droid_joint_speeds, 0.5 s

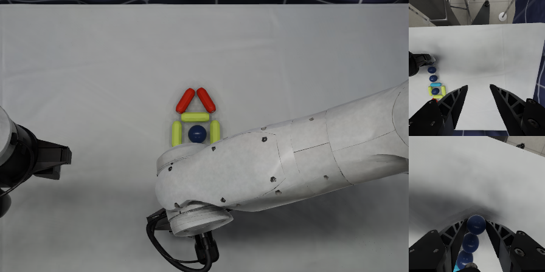R joints 4 -78 -36 -108 -13 -7 54, 267 18 24, -1 0 -100, -26 96 0, 34. L joints -26 -17 28 -126 3 -39 -80, 306 238 196, 0 0 -100, 0 100 0, 45. Camera 148 -4 847, 31 1 -95, 0 -100 -1

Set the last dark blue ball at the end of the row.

[0.00, 0.00, -0.01, -0.02, -0.01, 0.03, 0.00, 0.45, 0.00, 0.00, 0.00, 0.00, 0.00, 0.00, 0.00, 0.45]
